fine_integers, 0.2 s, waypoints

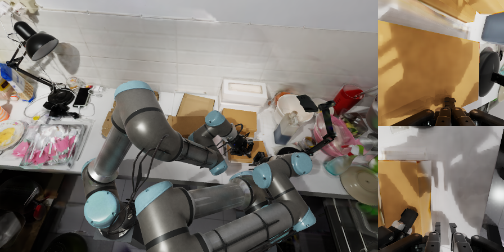R 266 -291 95, 32 27 -91, -94 -3 -34, 16. L 339 -287 78, -15 -67 -73, 17 -74 65, 1. Camera -165 -1 1015, 57 2 -82, 7 -100 2
26561,-29105,9497,-19866,18418,-790,1556,33937,-28744,7784,23991,1425,-2569,72

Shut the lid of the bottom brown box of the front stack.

26559,-29105,9511,-19861,18421,-788,1595,33370,-28787,6189,23995,1500,-2701,0
